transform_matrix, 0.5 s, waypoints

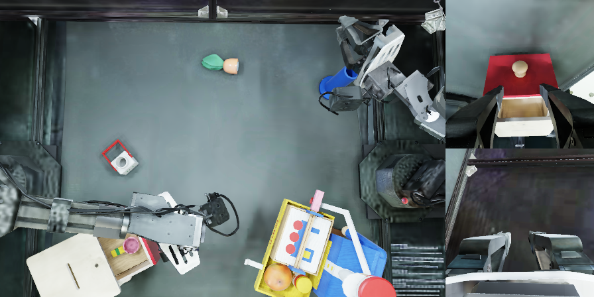R 281 -241 262, 80 53 -26, 21 15 97, 22. L -111 117 111, -14 34 -93, -91 -42 -2, 44. Camera -7 3 835, 11 -4 -99, -1 -100 4
right matrix: -0.555 0.210 0.805 0.281 0.832 0.153 0.534 -0.241 -0.011 0.966 -0.260 0.262; gripper: 0.022
left matrix: 0.402 -0.905 -0.140 -0.111 -0.837 -0.425 0.344 0.117 -0.371 -0.021 -0.929 0.111; gripper: 0.044

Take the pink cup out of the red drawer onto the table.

right matrix: -0.554 0.210 0.805 0.281 0.832 0.152 0.533 -0.241 -0.010 0.966 -0.259 0.262
left matrix: 0.407 -0.901 -0.147 -0.110 -0.844 -0.433 0.317 0.114 -0.349 -0.005 -0.937 0.125
